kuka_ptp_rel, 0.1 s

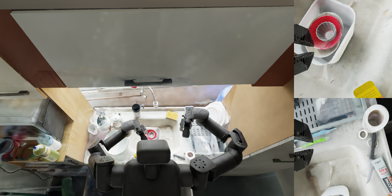R joints -61 -64 71 -105 22 -36 83, 376 -280 290, -2 -6 -100, 23 97 -7, 16. L joints -35 32 -57 -94 -50 -17 -75, 397 56 149, 9 -17 -98, -40 89 -19, 13. Camera -87 10 1509, 54 1 -84, 0 -100 -1

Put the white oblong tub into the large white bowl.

R: GRIP(16.7)
L: PTP_REL {A1 -1.52, A2 0.50, A3 -0.95, A4 0.94, A5 -0.45, A6 -3.66, A7 0.95}
L: GRIP(14.1)
